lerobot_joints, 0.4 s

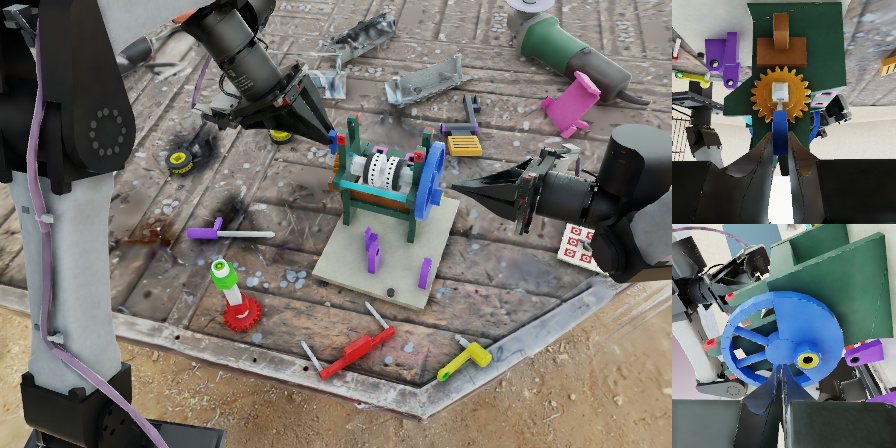R joints 11 118 39 68 -56 101, 350 -65 103, 38 92 -11, -37 4 -93, 0. L joints -9 125 113 -82 30 -85, 384 122 146, -13 -49 -86, 97 -24 -1, 11. Camera -82 1 558, 61 15 -78, 15 -99 -8
{"right_j1.pos": 11.3, "right_j2.pos": 117.9, "right_j3.pos": 39.0, "right_j4.pos": 67.6, "right_j5.pos": -55.6, "right_j6.pos": 101.0, "right_grip.pos": 0, "left_j1.pos": -8.8, "left_j2.pos": 124.6, "left_j3.pos": 113.4, "left_j4.pos": -82.1, "left_j5.pos": 30.3, "left_j6.pos": -84.5, "left_grip.pos": 12}

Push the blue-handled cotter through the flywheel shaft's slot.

{"right_j1.pos": 11.3, "right_j2.pos": 117.9, "right_j3.pos": 39.0, "right_j4.pos": 67.6, "right_j5.pos": -55.6, "right_j6.pos": 101.0, "right_grip.pos": 0, "left_j1.pos": -8.7, "left_j2.pos": 124.4, "left_j3.pos": 112.5, "left_j4.pos": -81.3, "left_j5.pos": 30.2, "left_j6.pos": -84.4, "left_grip.pos": 0}
